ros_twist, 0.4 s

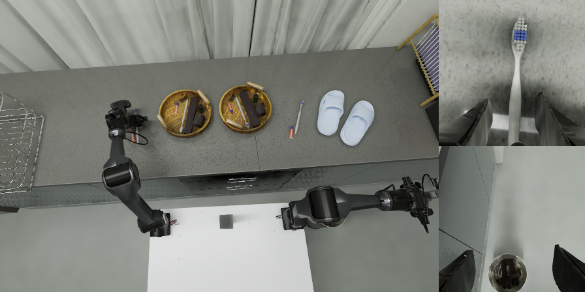R 22 -677 149, 7 -67 -74, -99 -10 0, 60. L 455 398 21, 40 6 -91, 15 -99 0, 32. Camera -43 -8 1017, 33 2 -94, -5 -100 -3

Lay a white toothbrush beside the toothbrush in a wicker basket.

right_twist: {linear: {x: 0.000, y: 0.000, z: 0.000}, angular: {x: 0.00, y: 0.00, z: 0.00}}
right_gripper: {position: 0.060}
left_twist: {linear: {x: 0.001, y: 0.000, z: 0.000}, angular: {x: 0.00, y: 0.00, z: 0.00}}
left_gripper: {position: 0.032}
